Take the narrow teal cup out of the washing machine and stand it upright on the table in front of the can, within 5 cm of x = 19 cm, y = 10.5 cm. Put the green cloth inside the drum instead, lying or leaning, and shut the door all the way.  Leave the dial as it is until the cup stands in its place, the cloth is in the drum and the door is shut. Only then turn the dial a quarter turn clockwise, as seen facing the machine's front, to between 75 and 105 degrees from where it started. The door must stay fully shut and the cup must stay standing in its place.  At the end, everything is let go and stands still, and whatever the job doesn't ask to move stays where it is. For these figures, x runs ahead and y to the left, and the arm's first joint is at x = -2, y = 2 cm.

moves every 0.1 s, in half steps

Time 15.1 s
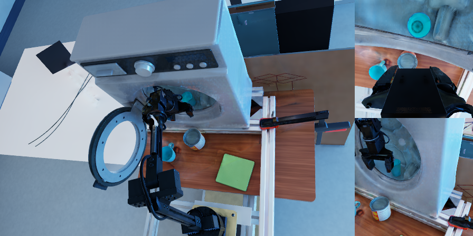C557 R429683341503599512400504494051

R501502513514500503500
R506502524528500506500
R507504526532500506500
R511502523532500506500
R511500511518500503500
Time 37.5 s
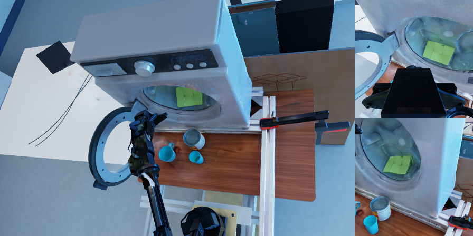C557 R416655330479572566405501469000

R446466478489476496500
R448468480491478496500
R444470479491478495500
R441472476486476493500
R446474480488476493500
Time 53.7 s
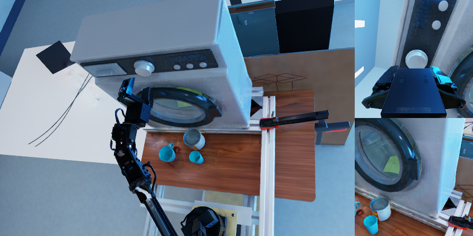C557 R426618336515500599473404504050

done
